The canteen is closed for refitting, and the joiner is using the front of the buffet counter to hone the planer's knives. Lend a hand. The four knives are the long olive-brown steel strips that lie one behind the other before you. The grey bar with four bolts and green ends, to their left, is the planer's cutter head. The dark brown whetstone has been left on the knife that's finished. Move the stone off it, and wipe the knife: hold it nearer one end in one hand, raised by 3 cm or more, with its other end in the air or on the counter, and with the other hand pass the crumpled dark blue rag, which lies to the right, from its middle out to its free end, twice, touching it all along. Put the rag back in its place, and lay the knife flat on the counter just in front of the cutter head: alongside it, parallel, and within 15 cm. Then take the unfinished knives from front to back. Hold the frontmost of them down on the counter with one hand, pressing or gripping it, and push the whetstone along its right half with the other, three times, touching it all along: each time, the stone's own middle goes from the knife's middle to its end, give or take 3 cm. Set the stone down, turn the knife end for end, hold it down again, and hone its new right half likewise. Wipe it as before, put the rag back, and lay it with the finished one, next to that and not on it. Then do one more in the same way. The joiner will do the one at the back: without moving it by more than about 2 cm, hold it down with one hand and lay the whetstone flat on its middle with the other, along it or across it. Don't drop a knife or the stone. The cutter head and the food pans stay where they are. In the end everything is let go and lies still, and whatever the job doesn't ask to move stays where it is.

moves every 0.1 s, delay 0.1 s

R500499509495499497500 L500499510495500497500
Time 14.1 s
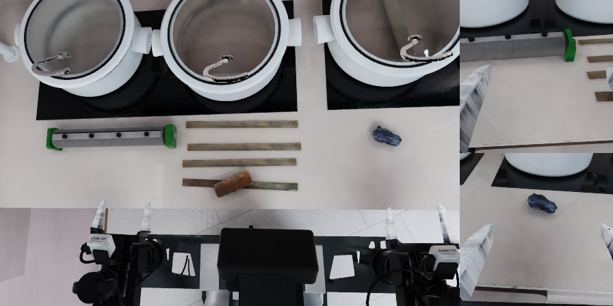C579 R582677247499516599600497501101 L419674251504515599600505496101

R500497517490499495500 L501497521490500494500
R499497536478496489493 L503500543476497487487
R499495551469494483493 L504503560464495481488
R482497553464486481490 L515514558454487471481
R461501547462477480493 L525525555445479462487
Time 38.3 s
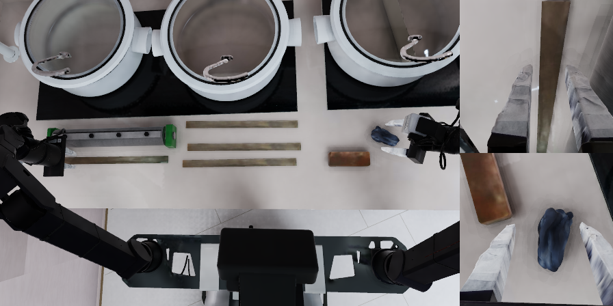C579 R573698288433571519526499597063 L369704279500600499497501600030

R454508465498476501500 L574491502502503500500
R465506473498483501500 L578497500502504500505
R476504481499489501500 L578497500502504500505
R488502490500494500500 L578498500501505500500
R494501495499497500500 L578499500501505500500
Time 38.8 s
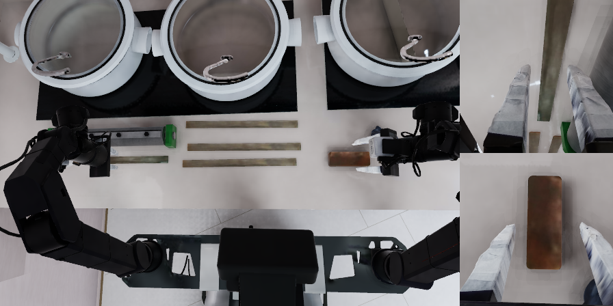C579 R558700278429570501502501600063 L404703279500600499495501600033

R498501497 L579500500501505500500
R498501498 L579500499501506500500
R498501498 L577501498501506499505
R498501498 L575502498500506499505
R498500498 L557502499500505500500
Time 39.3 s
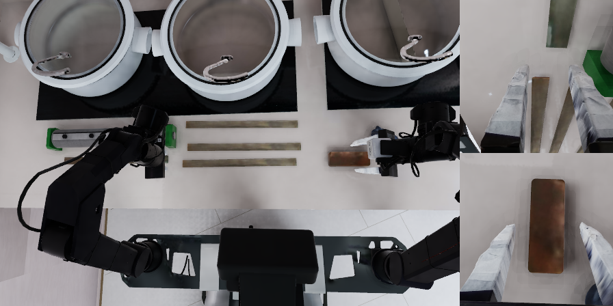C579 R558700278429570500501500600063 L440703278500600501496499600037

L540502498500505500500
L519502498
L507501499
L502500500
hold
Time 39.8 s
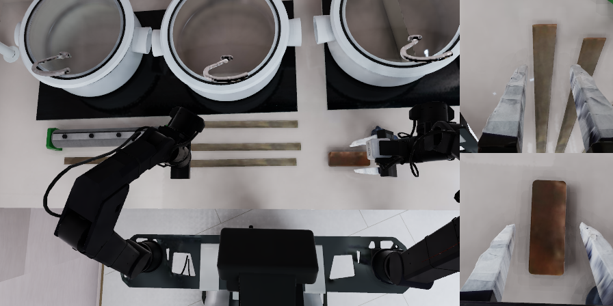C579 R558700278429570500500500600063 L450704278500600501500499600038

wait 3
R498504501500500500495 L503504499
R497508501500500500495 L506508499
R495513500500501500493 L509515498
R494517500500501500495 L509520497
R496516499 L505518497
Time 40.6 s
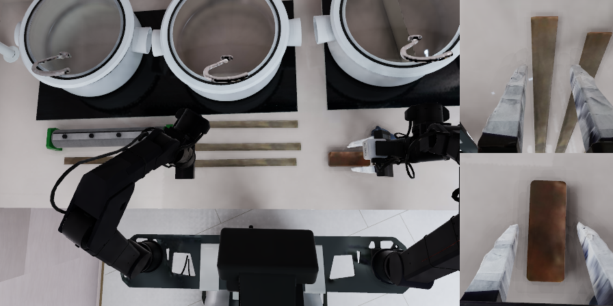C579 R556704278429570501501500600055 L453708278501600502500498600038

R498514498 L501514498
R500508499499501500460 L500507499499500500462
R500504499499501500460 L499503499499500500462
R500501500500500500460 L499502500499500500476
R500501499500500500463 L499502500500499500480
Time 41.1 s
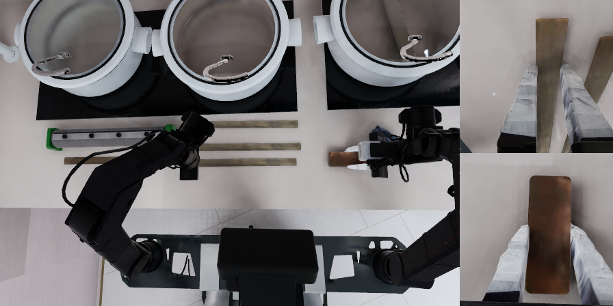C579 R556708278429570501501500600037 L453711278500600501500499600021

R500501499500500500463 L500502500500499500480
R500501500500500500463 L499502499499500500480
R497492499 L499501499
R495483499 L500499499
R469482500 L500500499
R446485503
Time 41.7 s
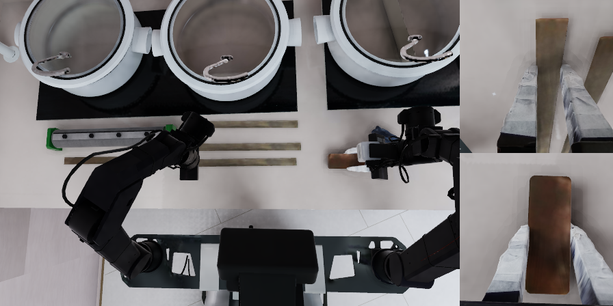C579 R554705277430571500503503600037 L453711278500600501500499600021

R431489498504496502490
R432492495502496501490
R449493497502496501490
R464494499502497502490
R483495503
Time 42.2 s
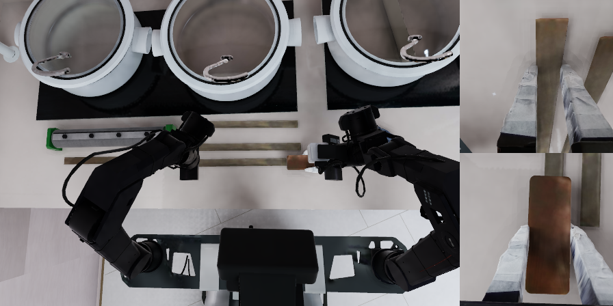C579 R525703276431572498501503600037 L453711278500600501500499600021

R492495503503499502490
R498495503
R498495503
R499496502
R499496502
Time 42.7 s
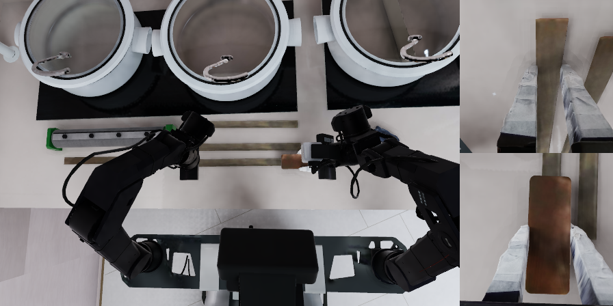C579 R524703276430572499500502600037 L453711278500600501500499600021

R499496502
R499497502
R499498502
R499498501
hold
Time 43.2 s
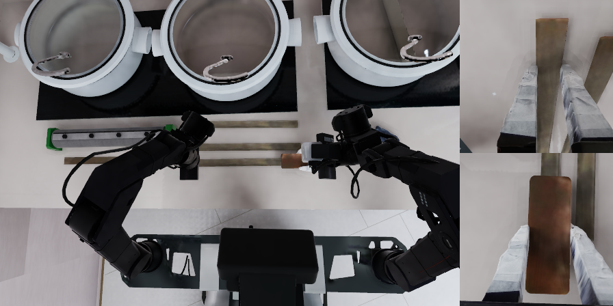C579 R524702277430571499500501600037 L453711278500600501500499600021

hold
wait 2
R487501500
R474502499
R453503497
R439504496
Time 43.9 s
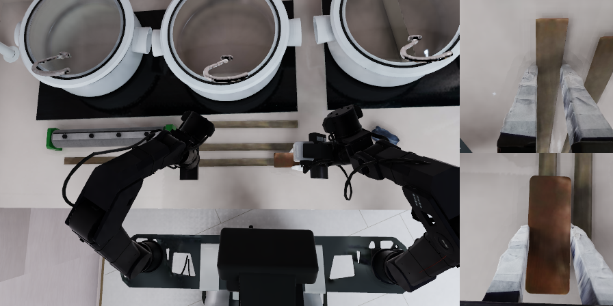C579 R514702277430571500502501600037 L453711278500600501500499600021

R423507496
R416511497
R434514497
R456517498
R483513501
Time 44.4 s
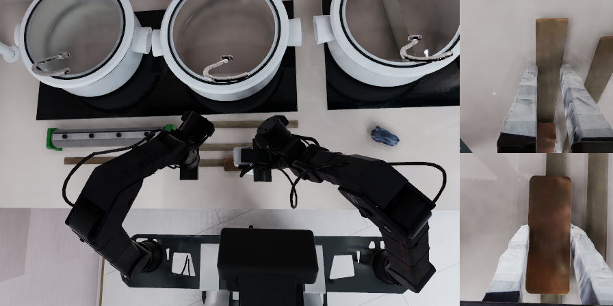C579 R484706276429571499499501600037 L453711278500600501500499600021

R497511502
R515511500
R527510500
R547510501498501497490
R561510503498502496490
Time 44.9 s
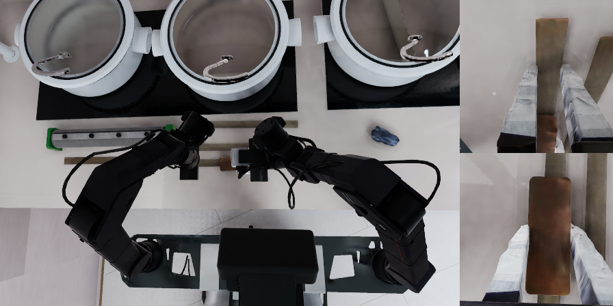C579 R486707276427568499496498600038 L454711278500600501500499600021

R568509504498503496490
R568509502497503496490
R564509501497503496490
R559508500497503496490
R546509499497503496490
